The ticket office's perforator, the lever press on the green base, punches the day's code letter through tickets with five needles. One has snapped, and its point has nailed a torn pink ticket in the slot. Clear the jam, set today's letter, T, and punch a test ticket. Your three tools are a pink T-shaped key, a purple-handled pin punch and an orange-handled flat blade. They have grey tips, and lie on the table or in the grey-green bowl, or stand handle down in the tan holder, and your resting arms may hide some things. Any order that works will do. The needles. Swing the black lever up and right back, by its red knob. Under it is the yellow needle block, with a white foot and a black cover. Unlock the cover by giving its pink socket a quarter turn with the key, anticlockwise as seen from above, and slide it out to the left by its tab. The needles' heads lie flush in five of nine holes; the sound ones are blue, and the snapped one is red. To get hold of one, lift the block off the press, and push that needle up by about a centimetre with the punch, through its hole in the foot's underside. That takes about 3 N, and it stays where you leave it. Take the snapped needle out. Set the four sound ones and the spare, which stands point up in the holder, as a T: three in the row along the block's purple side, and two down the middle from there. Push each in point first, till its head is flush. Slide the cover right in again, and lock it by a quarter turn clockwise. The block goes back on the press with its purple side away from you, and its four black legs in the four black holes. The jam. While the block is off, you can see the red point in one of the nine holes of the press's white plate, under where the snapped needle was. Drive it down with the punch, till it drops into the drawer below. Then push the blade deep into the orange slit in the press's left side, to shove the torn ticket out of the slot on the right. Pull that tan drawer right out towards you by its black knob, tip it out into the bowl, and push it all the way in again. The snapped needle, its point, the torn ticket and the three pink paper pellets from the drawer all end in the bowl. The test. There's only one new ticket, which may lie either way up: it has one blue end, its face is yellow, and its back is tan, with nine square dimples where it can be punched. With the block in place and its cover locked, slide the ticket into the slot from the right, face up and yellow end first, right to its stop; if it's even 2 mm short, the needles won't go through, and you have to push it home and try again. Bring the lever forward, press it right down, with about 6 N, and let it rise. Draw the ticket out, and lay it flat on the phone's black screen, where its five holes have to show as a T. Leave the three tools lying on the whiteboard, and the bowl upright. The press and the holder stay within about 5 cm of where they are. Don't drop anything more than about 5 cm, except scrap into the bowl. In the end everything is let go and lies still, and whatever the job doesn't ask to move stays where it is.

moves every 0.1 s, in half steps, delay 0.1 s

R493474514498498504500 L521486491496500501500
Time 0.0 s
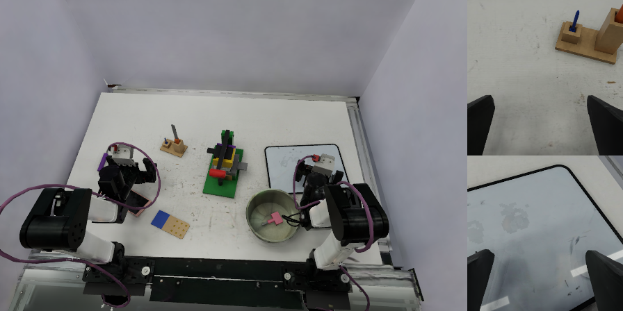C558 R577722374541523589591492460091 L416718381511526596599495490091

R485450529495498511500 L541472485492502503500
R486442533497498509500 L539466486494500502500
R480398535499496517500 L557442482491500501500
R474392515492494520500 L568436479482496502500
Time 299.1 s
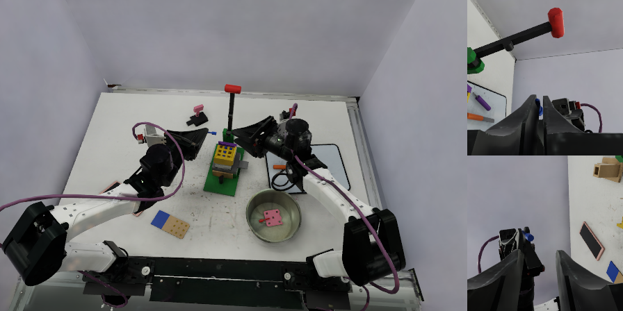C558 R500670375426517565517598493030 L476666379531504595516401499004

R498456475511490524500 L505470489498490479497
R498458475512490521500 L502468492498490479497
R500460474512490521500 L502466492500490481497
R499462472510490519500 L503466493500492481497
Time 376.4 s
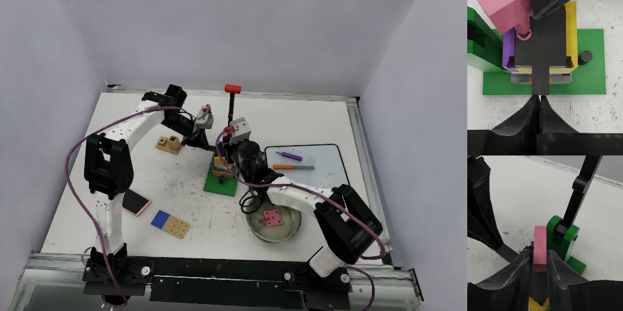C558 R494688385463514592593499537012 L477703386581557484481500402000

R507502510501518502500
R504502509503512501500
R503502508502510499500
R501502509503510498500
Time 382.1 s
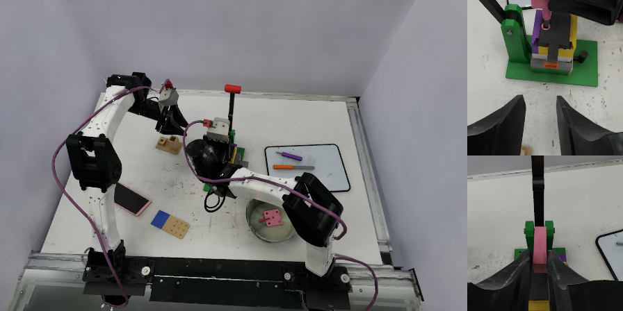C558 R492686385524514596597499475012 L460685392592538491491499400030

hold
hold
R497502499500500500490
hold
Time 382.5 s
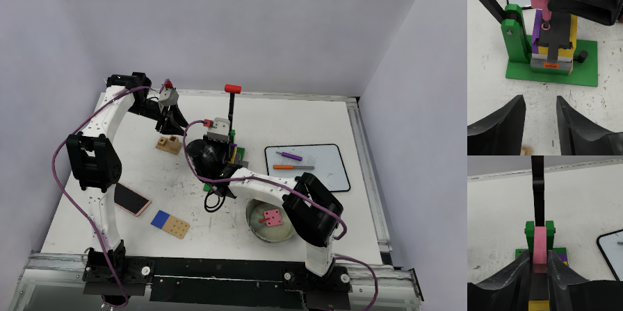C558 R492686385524514596597500475012 L460685392592538491491499400030

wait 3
R501482502
R501464502
R508456502496502498490 L494512473503504508540
R516448502494502499490 L488528448504508514540
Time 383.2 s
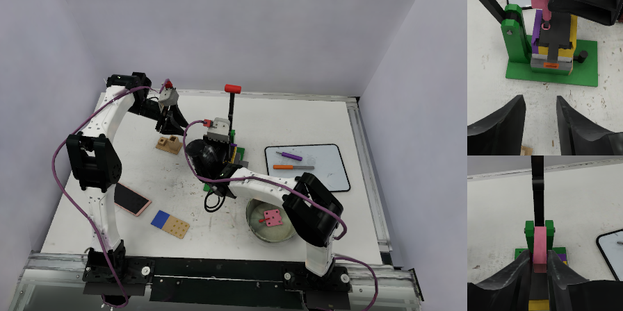C558 R492686385525515596597499475012 L460686392592538491491499400036

R537452505488504500490 L483540423507510522540
R559460506482506502490 L479534413515514526516
R575466508478508503490 L480518415525516524511
R584474507472510501490 L482516418528518525500
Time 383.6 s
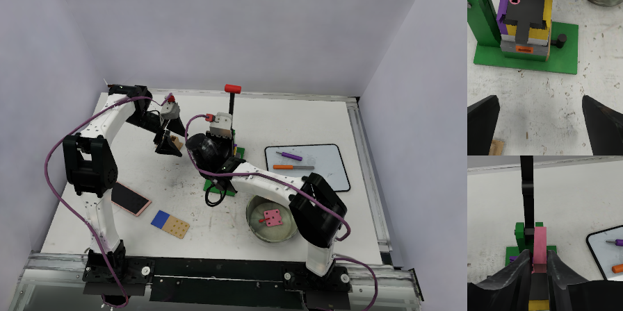C558 R499683386528522593596494472012 L457694380587547485487492401083

R584484504469508501490 L479528418526518526500
R585490502467508500490 L479538421523518528500
R588498499466506499490 L479542421523520528500
R588500499466508499490 L477542422523520528500
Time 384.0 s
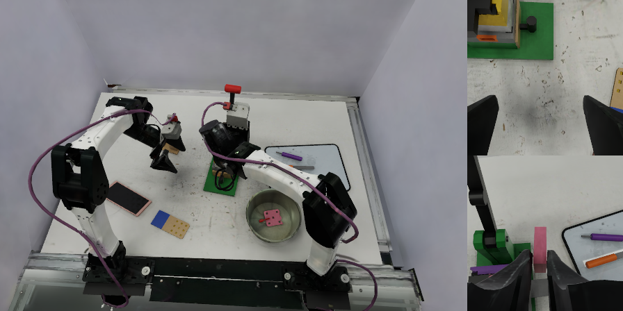C558 R512684388534535587594488468012 L455699367580557481480495402083

R585500499467506500490 L477540422522518526500
R585504499467508500490 L474542421520518527500
R585510499467506500490 L474542421520518527500
R585512499468506502490 L476544423520518527500
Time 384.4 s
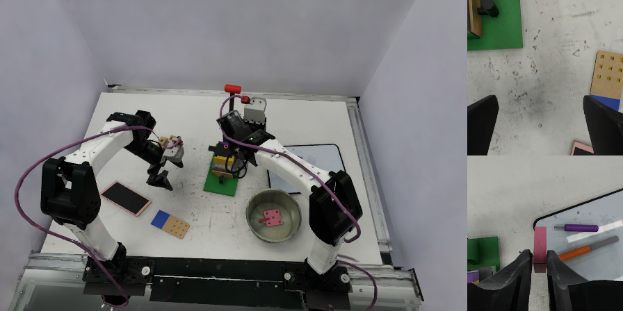C558 R525689389540549577592480465012 L452705354570568478473497404083

R584516500468506502490 L476546423519518528500
R582516501467506500490 L474548424519516528500
R579516503466504499490 L472548425516514528500
R577522504465502497490 L471550423516512528500
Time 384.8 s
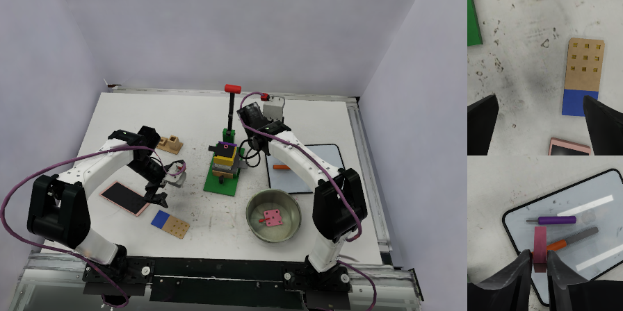C558 R538693389544559568590477462012 L450711342561576476465498406083

R579534503461502495490 L469550424514512529500
R580540502460502493490 L469550424514512529500
R582538504461502495490 L475536452512506521500
R582536504461502495490 L480524477510502515500
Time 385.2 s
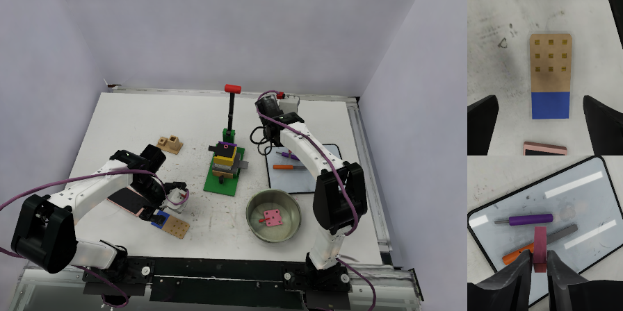C558 R550698390548569554587469461012 L447717329549584475457498410083

R582532504462502496490 L487514499508498509500
R582532504462502496490 L488512500506498506500
R583532503461500495490 L489512498503498505500
R582532501461500495490 L489512495
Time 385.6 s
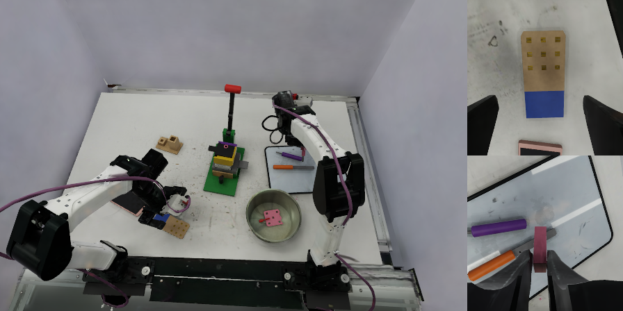C558 R565705391552577537584461463012 L446718328546586477457499410083

R582532501459500496490 L492508496
R584532500459502496490 L494504499
R583532498460502498490
R580532495460502498490
